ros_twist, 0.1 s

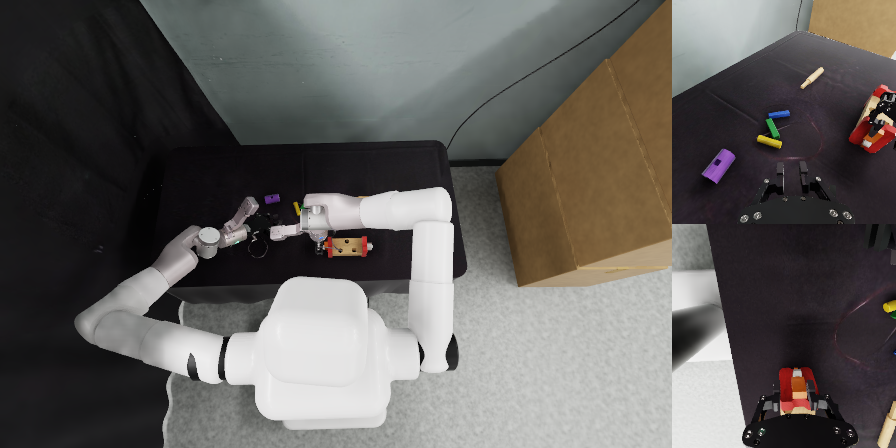R 342 12 101, 0 1 -100, 100 -3 0, 33. L 436 162 116, 47 -71 -52, -80 -59 8, 19. Camera 19 -23 1189, 35 -2 -94, -4 -100 1

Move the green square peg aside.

right_twist: {linear: {x: -0.058, y: -0.077, z: 0.098}, angular: {x: 0.00, y: 0.00, z: 0.00}}
right_gripper: {position: 0.034}
left_twist: {linear: {x: 0.061, y: -0.047, z: -0.037}, angular: {x: 0.26, y: 0.29, z: 0.22}}
left_gripper: {position: 0.020}
